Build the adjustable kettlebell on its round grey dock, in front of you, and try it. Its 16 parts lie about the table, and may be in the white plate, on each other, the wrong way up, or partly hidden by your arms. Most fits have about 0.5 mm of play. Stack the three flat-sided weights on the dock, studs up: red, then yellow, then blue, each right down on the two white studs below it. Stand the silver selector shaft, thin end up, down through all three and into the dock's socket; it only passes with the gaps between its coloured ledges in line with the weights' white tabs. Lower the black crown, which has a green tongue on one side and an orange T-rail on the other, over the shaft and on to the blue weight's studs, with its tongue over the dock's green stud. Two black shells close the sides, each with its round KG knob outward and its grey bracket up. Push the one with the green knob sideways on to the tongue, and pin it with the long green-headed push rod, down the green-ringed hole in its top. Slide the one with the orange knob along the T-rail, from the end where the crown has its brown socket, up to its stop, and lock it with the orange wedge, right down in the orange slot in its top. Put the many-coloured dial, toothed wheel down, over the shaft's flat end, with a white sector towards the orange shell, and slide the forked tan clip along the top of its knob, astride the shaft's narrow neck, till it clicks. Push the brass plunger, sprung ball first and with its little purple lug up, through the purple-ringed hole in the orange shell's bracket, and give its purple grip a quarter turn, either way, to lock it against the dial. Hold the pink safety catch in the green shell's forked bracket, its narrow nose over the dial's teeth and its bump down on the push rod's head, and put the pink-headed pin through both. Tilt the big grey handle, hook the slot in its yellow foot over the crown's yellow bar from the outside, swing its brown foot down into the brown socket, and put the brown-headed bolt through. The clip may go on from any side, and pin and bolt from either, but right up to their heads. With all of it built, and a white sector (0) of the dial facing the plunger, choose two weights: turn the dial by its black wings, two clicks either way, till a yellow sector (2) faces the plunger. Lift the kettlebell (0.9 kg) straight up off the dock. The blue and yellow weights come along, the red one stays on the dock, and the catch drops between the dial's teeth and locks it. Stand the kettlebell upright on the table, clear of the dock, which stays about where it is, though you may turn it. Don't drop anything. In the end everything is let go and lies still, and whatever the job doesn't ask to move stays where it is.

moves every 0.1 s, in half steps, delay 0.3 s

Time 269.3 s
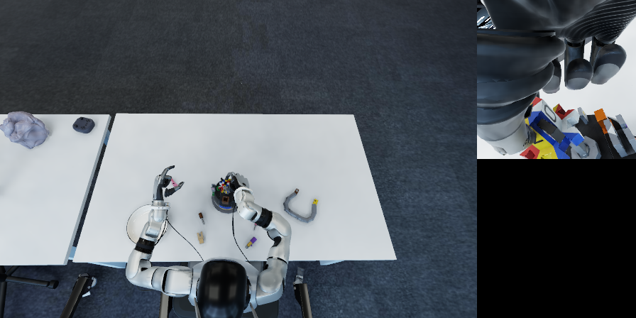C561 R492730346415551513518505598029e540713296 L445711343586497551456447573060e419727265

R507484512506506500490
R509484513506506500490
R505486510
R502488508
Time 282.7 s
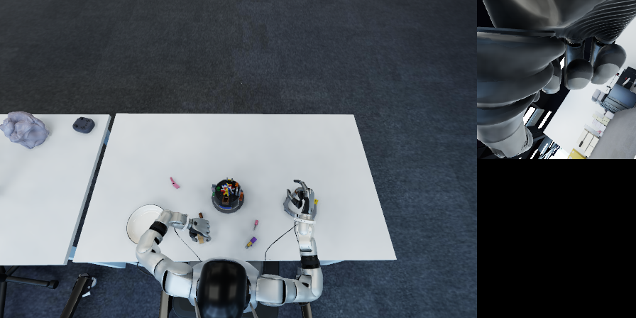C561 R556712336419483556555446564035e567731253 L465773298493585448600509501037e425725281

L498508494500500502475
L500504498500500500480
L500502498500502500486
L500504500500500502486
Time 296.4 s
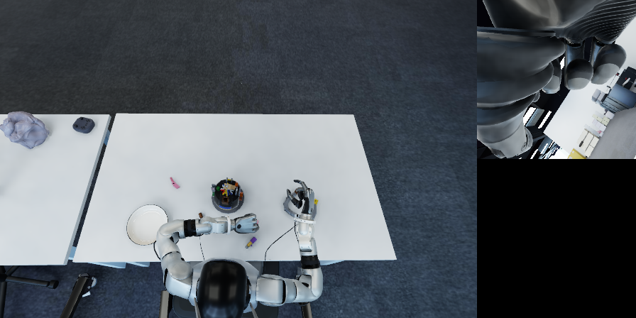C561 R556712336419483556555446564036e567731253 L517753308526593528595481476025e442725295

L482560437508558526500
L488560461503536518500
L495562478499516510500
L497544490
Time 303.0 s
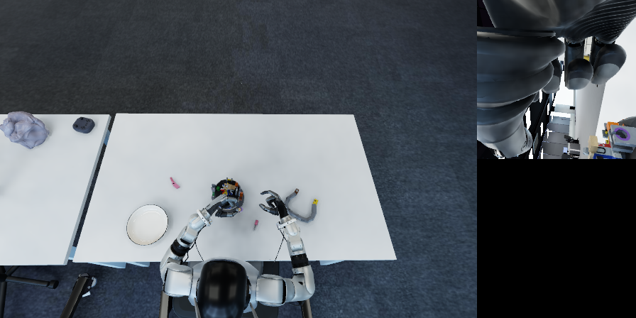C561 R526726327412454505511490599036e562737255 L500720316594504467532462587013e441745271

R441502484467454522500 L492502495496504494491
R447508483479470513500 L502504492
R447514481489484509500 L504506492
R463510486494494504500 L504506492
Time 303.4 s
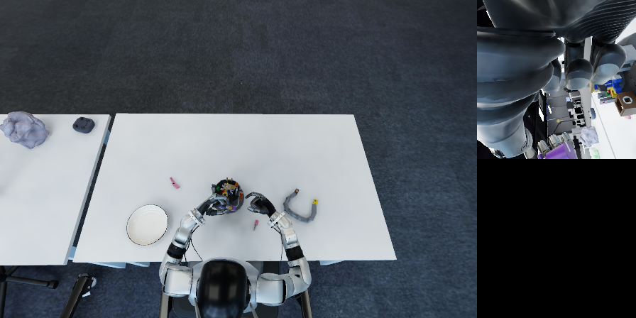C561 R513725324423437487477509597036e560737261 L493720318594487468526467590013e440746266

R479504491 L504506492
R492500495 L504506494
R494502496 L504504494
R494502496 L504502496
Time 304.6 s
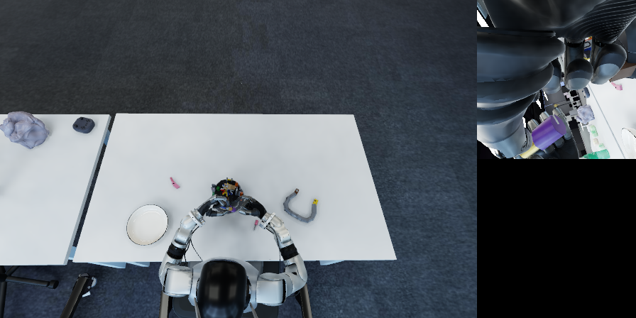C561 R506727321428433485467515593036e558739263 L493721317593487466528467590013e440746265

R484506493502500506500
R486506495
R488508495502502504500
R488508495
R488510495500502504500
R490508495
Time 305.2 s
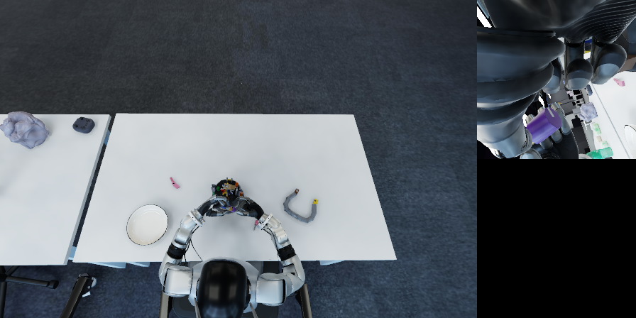C561 R503728320430431484467513593036e556741262 L493721317593487466528467590013e440746265

R488504497500500504484
R486504499500502504484
R490502499500502502472
R496502500500500500479
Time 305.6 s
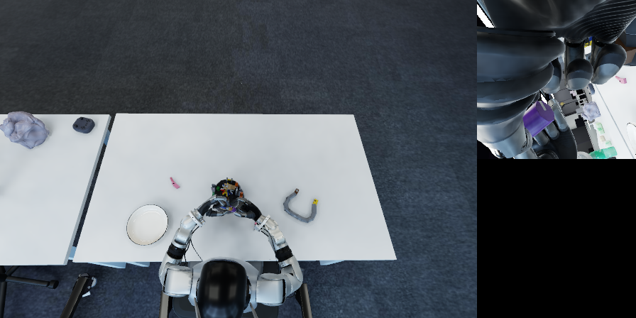C561 R501729319431429485467512594034e554742262 L493721317593487466528467590013e440746265

R500504498500500498486
R500504498500500500486
R500504498500500500486
R500504500
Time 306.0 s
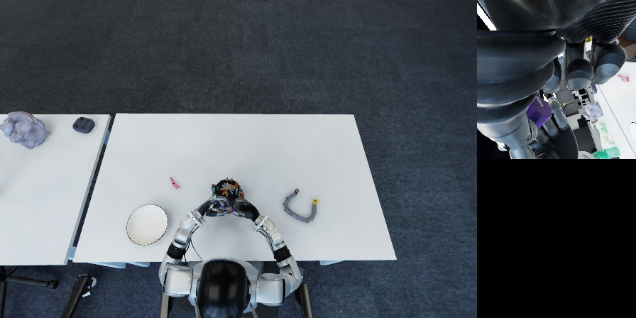C561 R500729319432428485467511594019e553743262 L493721317593487466528467590013e440746265

R500502500
R498502500
hold
L500500500500500500514
hold
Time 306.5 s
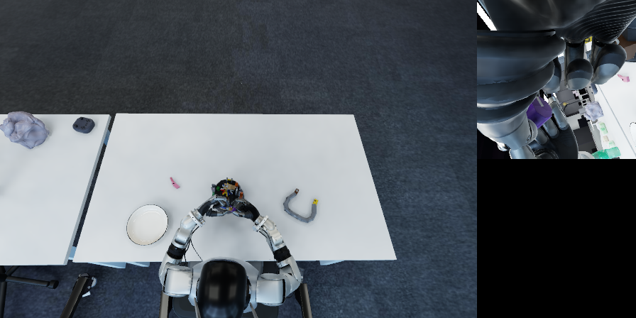C561 R500729319433428485467511594019e553743262 L493721317593487466528467590013e440746265

hold
L500500500500500500493
L500500500500500500492
hold
hold
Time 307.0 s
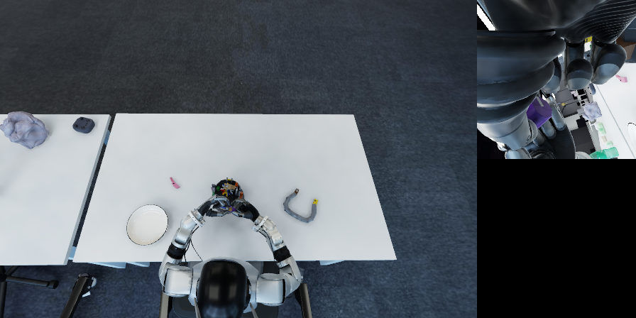C561 R499729319432428485467511594019e553743262 L493721317593487466528467590018e440746265

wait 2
L496502502500500500515
L494502502500500500515
L486500505500500500507
L478496507
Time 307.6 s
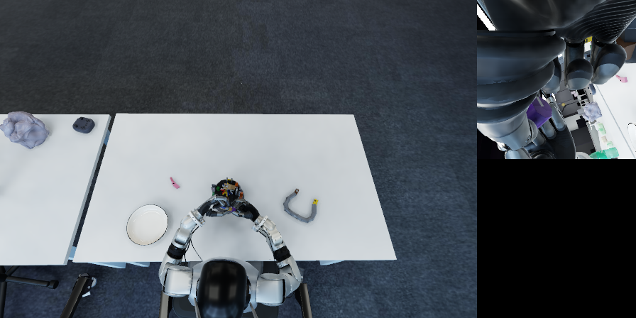C561 R499729319432428485468511594019e553743262 L493721317593487466528467590016e440746265

L473492510
L471490510
L475490510
L479492509
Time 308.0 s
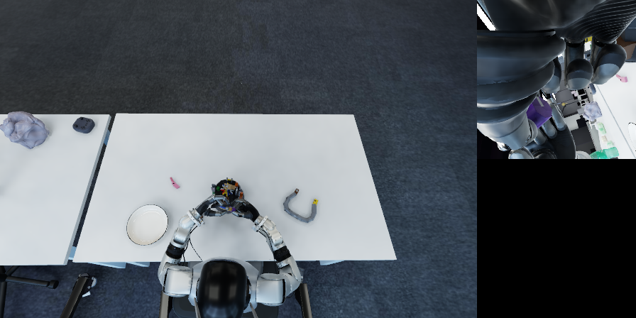C561 R499729319432428485467511594019e553743262 L491721317593487466528467590023e439746266

L480492507
L480492507
L480492507
L480492507
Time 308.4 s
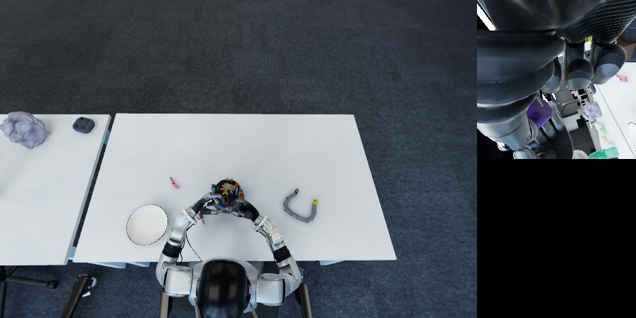C561 R499729319432428485467511594019e553743262 L487719319593487466528467590023e438745266

L482494507
L488496505
L492496504
L496498502
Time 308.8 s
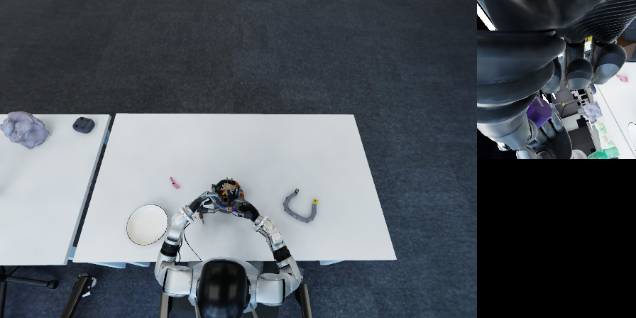C561 R499729319432428485467511594019e553743262 L485718319593487466528467590023e437744267

L496498502
L496498502
L496498502
hold
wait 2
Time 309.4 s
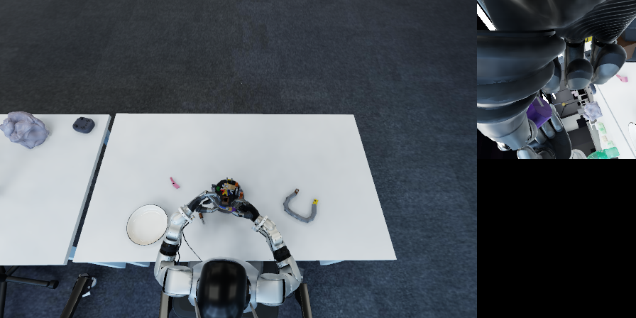C561 R499729319432428485467511594019e553743262 L484718320593487466528467590023e436744267

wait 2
R507506512507508492490 L479494513502486502500
R514512525517516483490 L460486527502472504500
R527524550528532470490 L429478548506448508500
R540534568536544460490 L408474564509434509500
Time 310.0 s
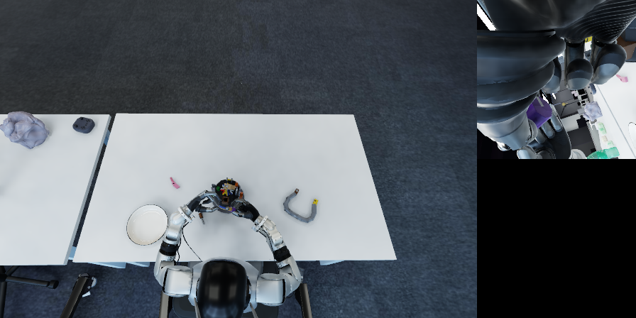C561 R499729319432428485468511594019e553743262 L483718320593487467527467590023e436744267

R555540577541552453490 L392476573513422513500
R565544578543556449490 L384480575517420517500
R573546572541556449490 L386486569521424517500
R572546566541554447490 L388490563521430517500
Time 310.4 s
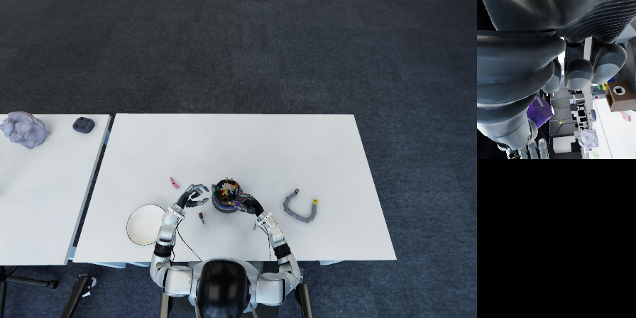C561 R504733328418443488486499599019e553742264 L471713328599491495501464593023e433742266

R563548550543550445490 L405494548521444513500
R552550539545548443490 L422496535519456511500
R538552524545544443490 L453498519512474507500
R525550514545538443490 L478500507506488506500
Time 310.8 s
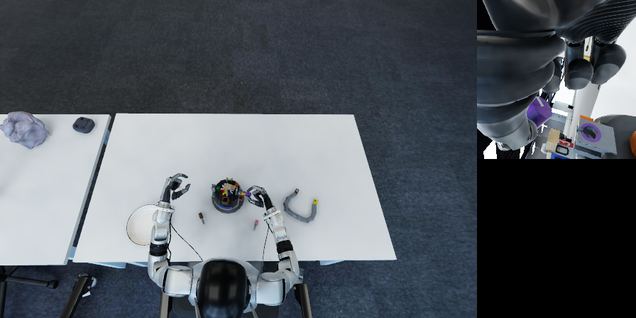C561 R517740340404471507515474595019e552742267 L453711340593497537466453582023e432741266

R512542503541530451490 L494500500502496504500
R502536498537522458490
R488528499526514470490
R480522499517508479490
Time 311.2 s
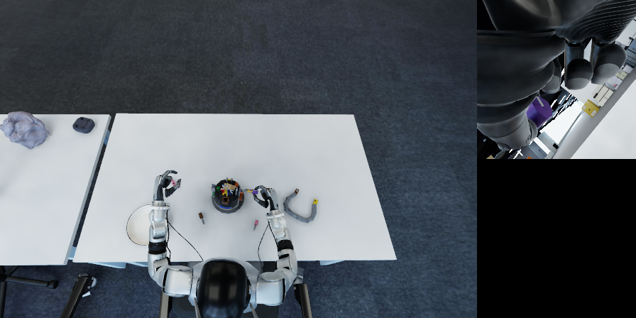C561 R524747344404498529525444579018e550742268 L445711343587497550456448573023e432741267

R484514501507504490490
R492508500502502494490
R498506500
R498504500
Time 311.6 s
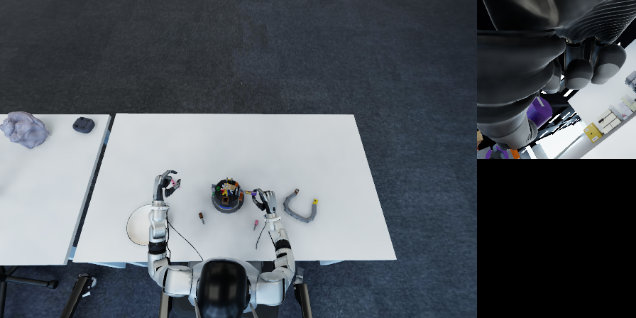C561 R522751343408508537521429567018e549743269 L445711343586498550456447573023e432741267

R498504500
R498504500
hold
hold
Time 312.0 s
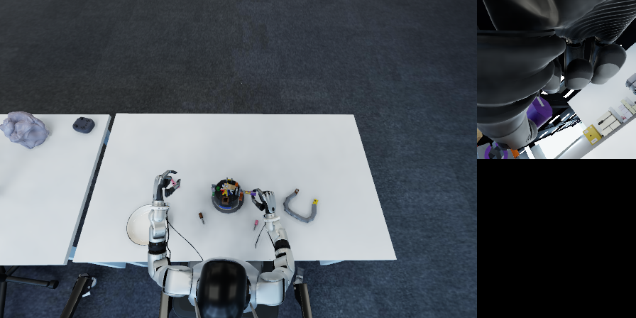C561 R522752343408508538521428566018e548743269 L445711343586498551456447572023e432741267

hold
hold
hold
R496500500
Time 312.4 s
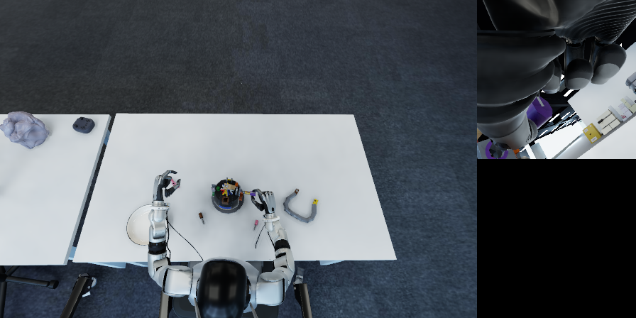C561 R522752343408509538520428567018e548743270 L445711343586498551456447572023e432741267

R490500501502502498490
R488500501
R488500499
R492502498
R492502498
R490502499
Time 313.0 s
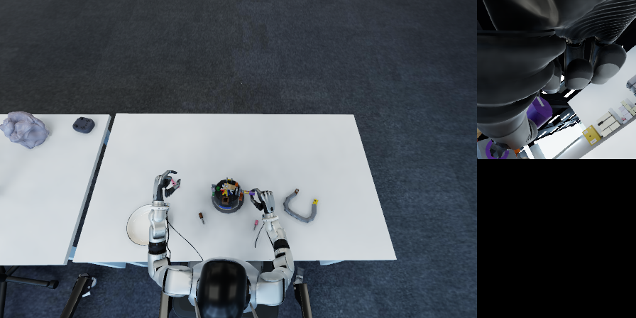C561 R521752344408510539520427566018e548743270 L445711343586498551456447572023e432741267

R490502499
R488500499
R486502499
R484500499
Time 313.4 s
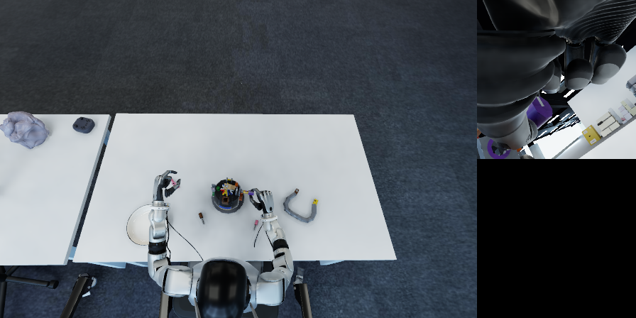C561 R519752344409510539520427566018e547743270 L445711343586498551456447572023e432741267

R482502499
R486500499
R492502498
R496500498
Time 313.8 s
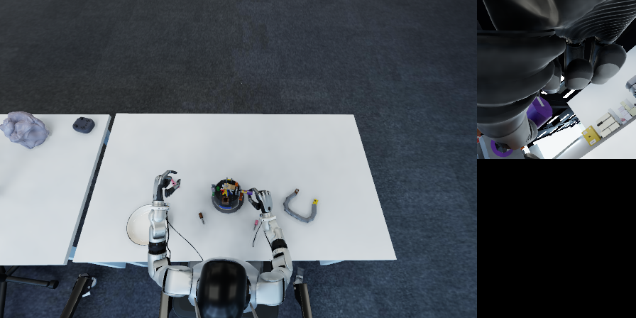C561 R518752344409510540520427566018e546743270 L445711343586498551456447572023e432741267

R496502498
R496500498
R496500498
hold
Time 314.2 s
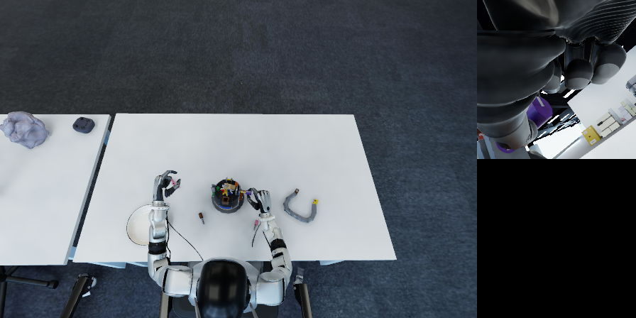C561 R517752344409510539520427566018e546744270 L445711343586498551456447572023e432741267

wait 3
R494502500500498500490
R490502501
R484502503
R482500503500496500490
R484500503
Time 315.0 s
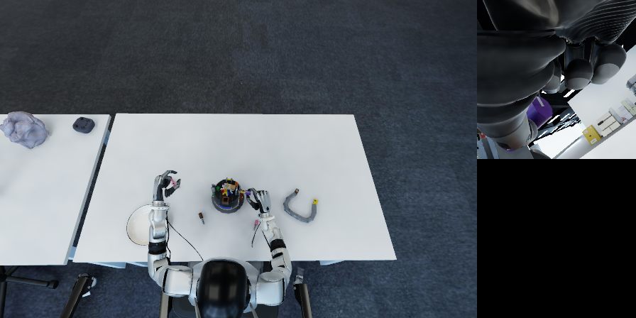C561 R516752344408510539520427566018e546744270 L445711343586498551456447572023e432741267

R486500503
R484500503
R486500503
R488500503
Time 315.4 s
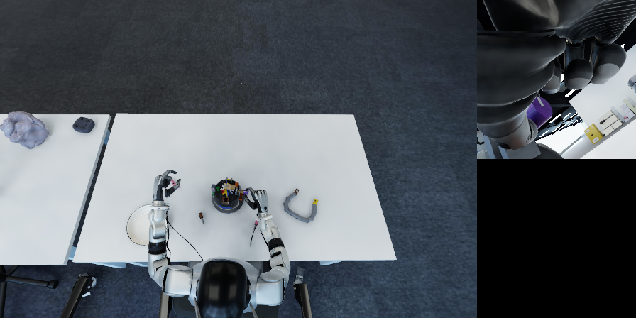C561 R514752345408509538520428566018e544744271 L445711343586498551456447572023e432741267

R488500503
R490500503
R494500500
hold
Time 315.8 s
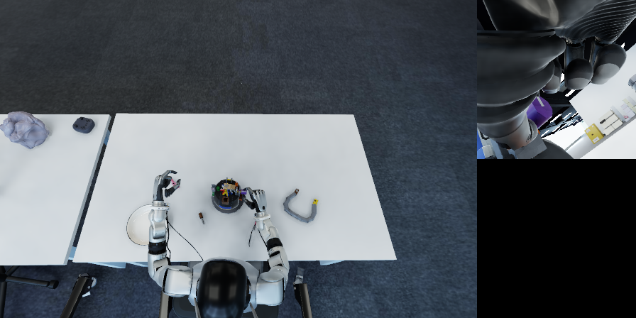C561 R511752345408509537520428566018e543744271 L445711343586498551456447572023e432741267

hold
hold
hold
R498500500484500501490
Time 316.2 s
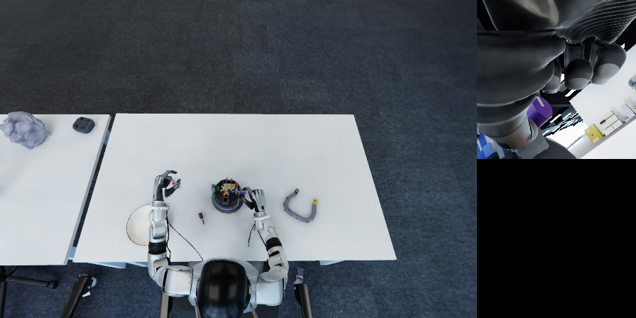C561 R511752345408509538520427566018e543744271 L445711343586498551456447572023e432741267

R498498500468500504490
R498496500458500507490
R500498502454500507490
R500498502454500507490
R500498500452498509490
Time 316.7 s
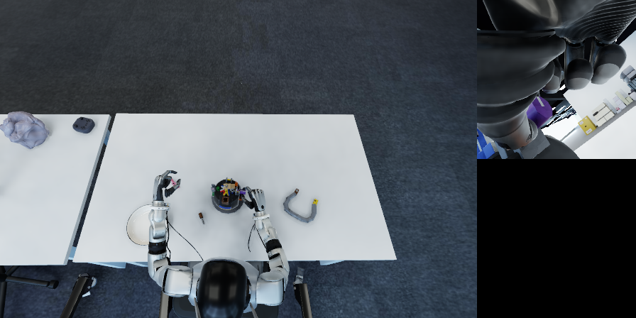C561 R511752345408513537520435573018e544745269 L445711343586498551456447572023e432741267

R502500500452500509490
R502500500452500509490
R500500502452500509490
R500500502452500509490
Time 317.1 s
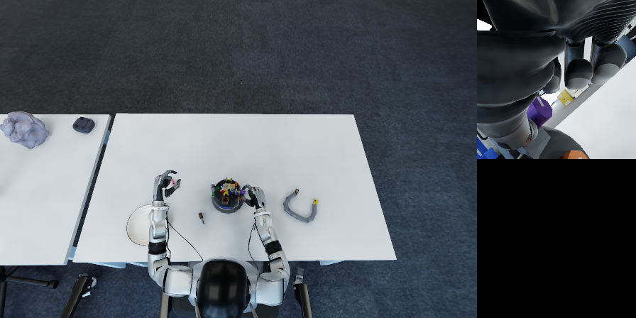C561 R510752346407519532522458588018e545745267 L445711343586498551456447572024e432741267

R502500500452500509490
R502500500452500507490
R502500500452500507490
R502502500452500509490
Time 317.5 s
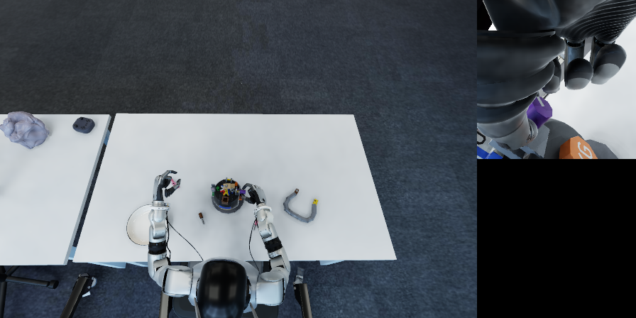C561 R511752346406523526523485596018e545744271 L445711343586498551456447572024e432741267

R502502500452500509490
R502502500452500509490
R502502500452500509490
R502502500452500509490
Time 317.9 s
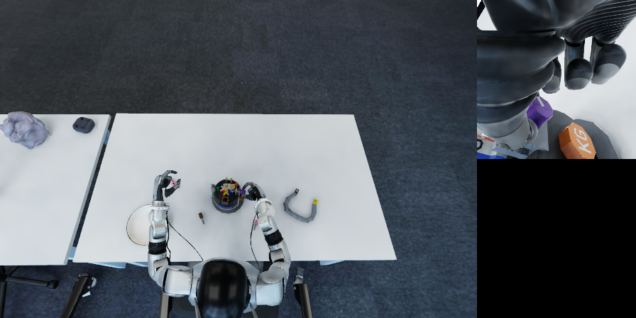C561 R511752346405526518522513597018e545739277 L445711343586498551456447572024e432741267

R502502500452500509490
R502502500452500507490
R502502500452500507490
R502502500452502507490
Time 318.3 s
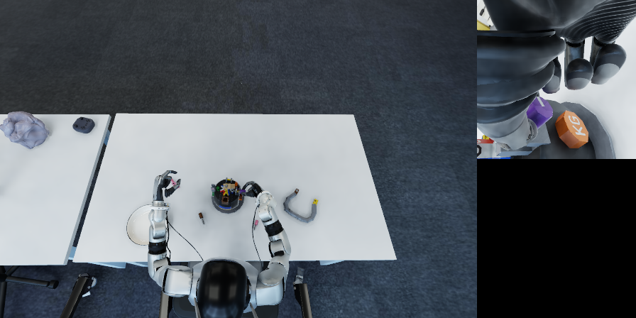C561 R511752346404526511521540589018e544733285 L445711343586498551456447572024e432741267

R502502500468502506490
R502502500484502505490
hold
hold
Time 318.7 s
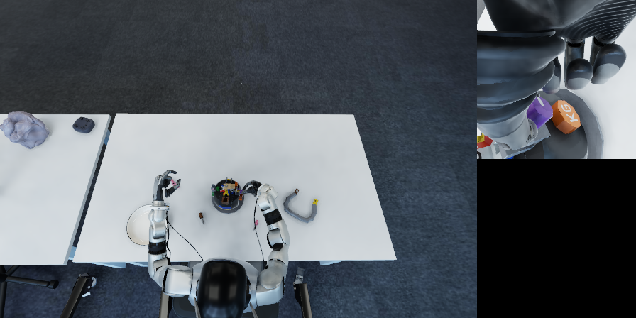C561 R511752347403525504520563575018e542725291 L445711343586498551456447572024e432741267

hold
hold
R500500500498500500514
hold
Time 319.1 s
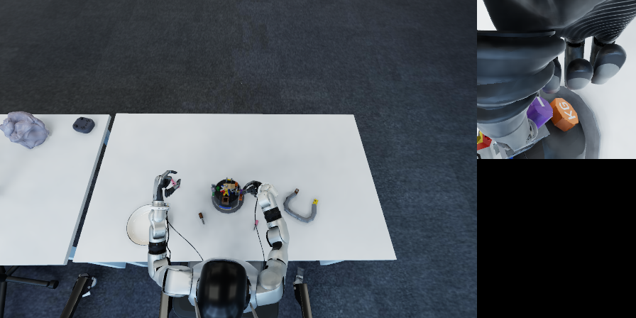C561 R511753346403524503519566573018e541723292 L445711343586498551456447572024e432741267

hold
R500498502502500500493
R502496504502502500492
R502496502
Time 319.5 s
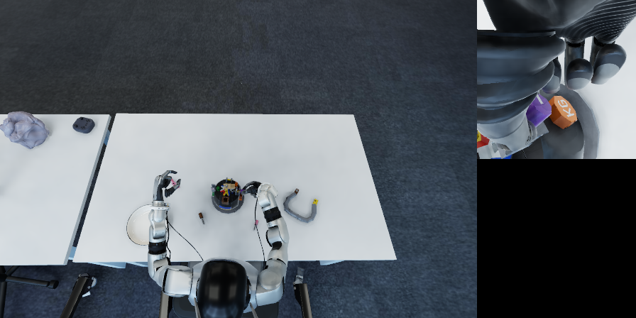C561 R511753346403524503518567572023e541723293 L445711343586498551456447572024e432741267

hold
hold
hold
R504500500500500500510
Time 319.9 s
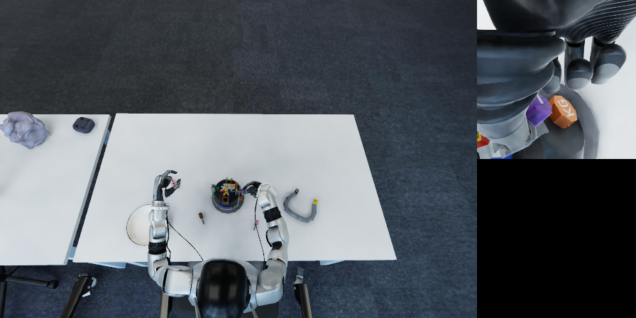C561 R511753346403524503519567572021e541723293 L445711343586498551456447572024e432741267

R504500498500500500510
R504492504
R505484512
R507474524
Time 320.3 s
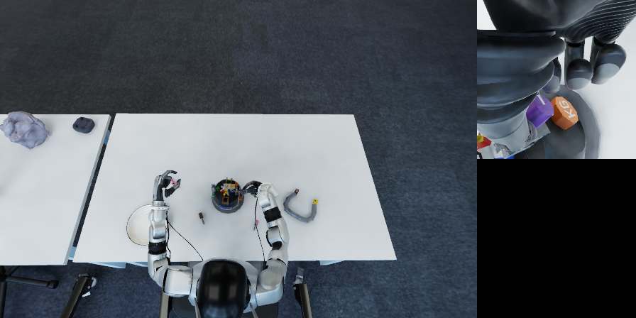C561 R511752346403524503519567572022e541722293 L445711343586498551456447572024e432741267

R508466530
R505480518
R504498506
R502506498
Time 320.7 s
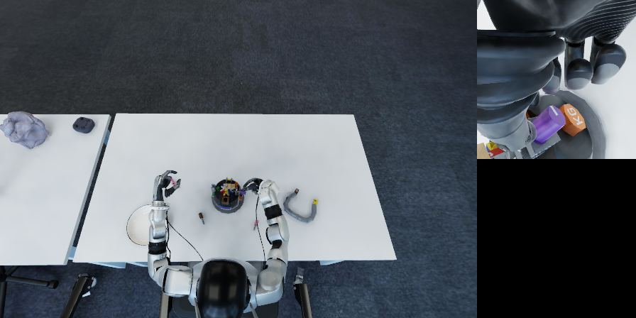C561 R512748349403523504519566573023e541719294 L445711343586498551456447572024e432741267

hold
hold
hold
hold
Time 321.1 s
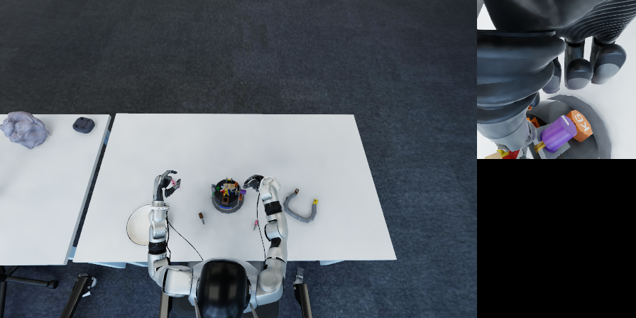C561 R513747351403523504519567572023e539716296 L445711343586498551456447572024e432741267

hold
hold
R521494511514500501500 L515512511495500510500
R543490519528500502500 L529524522491500519500
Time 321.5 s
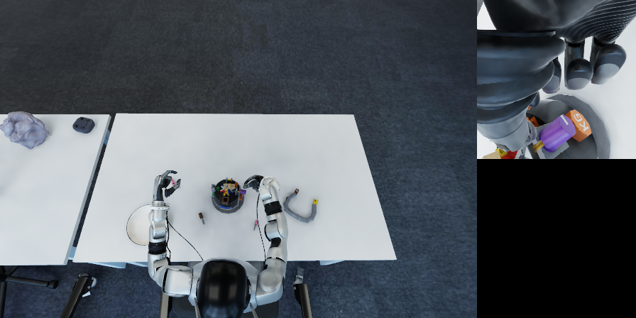C561 R513747351403524504519567572023e540716295 L445711343586498551456447572024e432741267

R574476528552506505500 L550550537480500539500
R592464530570512506500 L561568546471500556500
R597444520580520503500 L563586548468500568500
R595428512584526501500 L559596546468502574500
R590414494586532497500 L542604539473502576505
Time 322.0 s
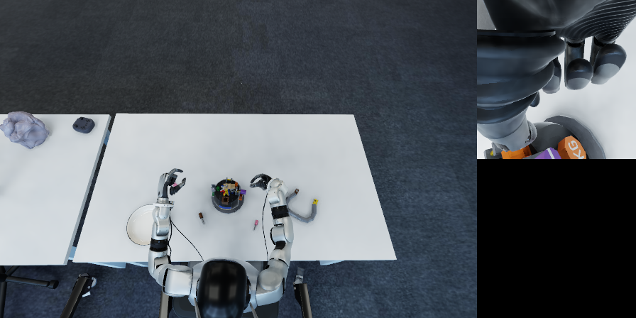C561 R523747353403522510521553582023e546721291 L451715347586514549465446576024e432739270

R589406483586534495500 L530604534475502578505
R582396463586534493500 L510602525479502579500
R577390451586534491500 L495598522485504581500
R562390436582530491500 L473594516489506581500
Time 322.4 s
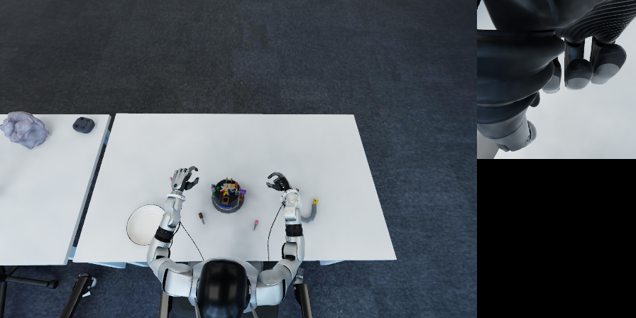C561 R540739354407513534536511593023e556731278 L462730354572556541490449586025e431735278

R550392429578526491500 L463588514491508581500
R532408434564516494500 L444578509493508583500
R524424440550512495500 L434572508495508582500
R516456463530508496500 L420562505497510582500
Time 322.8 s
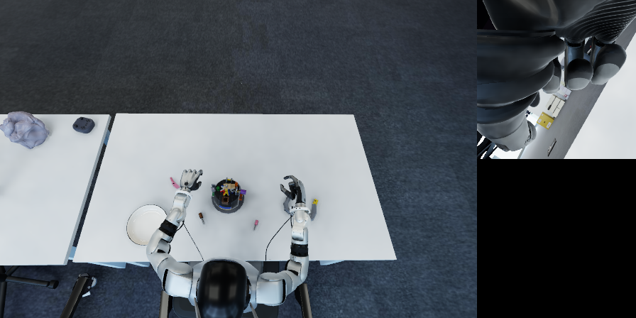C561 R552724345416496553552468579023e558738264 L461747357539586532516459590026e431731283

R511480481514504497500e492508493 L412552505499510582500
R508494494 L406542506499510580500
R508500496 L406534504499512578500
R508502498 L416526505500510570500
